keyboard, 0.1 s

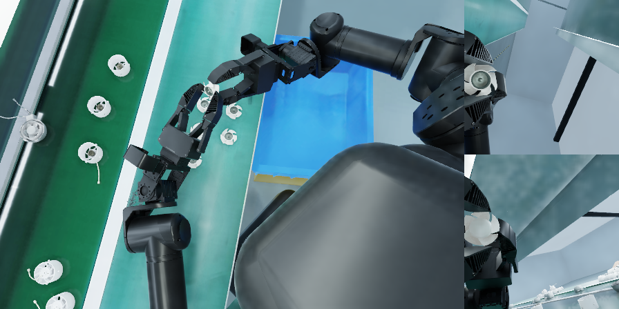R -37 572 269, -83 -29 -48, -4 88 -47, 41. L -50 568 258, 47 -25 84, 81 -24 -53, 38. Camera 766, 0 98 22, 100 0 0

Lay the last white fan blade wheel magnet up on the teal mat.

R> d4 f1 w4 z21 L> a4 r1 s6 x8
